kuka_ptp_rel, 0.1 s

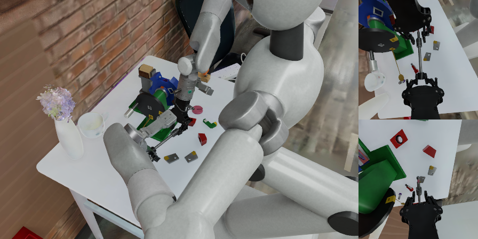R joints 101 17 -116 -112 -63 -44 23, 289 59 130, 7 28 -96, -96 26 0, 31. L joints -45 75 66 -114 -13 5 -53, 323 184 116, 9 -53 -84, -93 25 -26, 22. Camera -76 710 983, 32 -60 -73, -88 -47 0

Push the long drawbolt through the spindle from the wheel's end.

R: PTP_REL {A1 1.97, A2 1.54, A3 0.96, A4 -1.43, A5 1.45, A6 -1.27, A7 -0.22}
R: GRIP(32.2)
L: GRIP(0.0)
